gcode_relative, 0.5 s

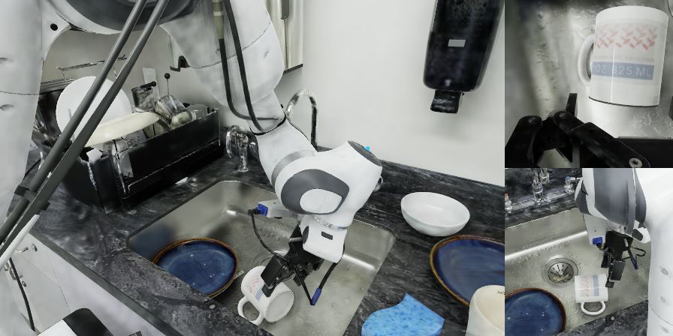R 452 -53 -54, -24 33 -91, 93 -18 -31, 87. Camera 30 -374 500, 66 60 -45, 66 -75 -4

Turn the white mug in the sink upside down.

G91 G1 X-0.4 Y-6.0 Z-9.1 A10.9 B2.8 C-4.0 S87.6
